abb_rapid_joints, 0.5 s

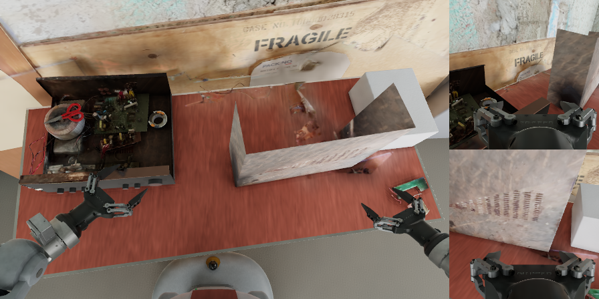R joints -108 64 84 113 14 -25 -66, 306 -453 152, 75 33 -58, 41 -91 1, 102. L joints 132 -40 -61 -129 -47 2 24, 348 202 204, 71 -63 -31, -65 -76 7, 101. Camera 153 3 936, 34 -4 -94, -1 -100 4
T_ROB_R: MoveAbsJ [-108.0,64.2,84.1,113.2,13.8,-25.5,-66.1], vmax, fine, tool0;
T_ROB_R: g_MoveTo 101.8;
T_ROB_L: MoveAbsJ [132.2,-40.4,-60.5,-129.4,-46.6,2.1,23.9], vmax, fine, tool0;
T_ROB_L: g_MoveTo 101.0;

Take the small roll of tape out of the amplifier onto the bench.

T_ROB_L: MoveAbsJ [120.2,-19.9,-58.9,-121.4,-55.5,12.9,25.9], vmax, fine, tool0;
T_ROB_L: g_MoveTo 96.9;
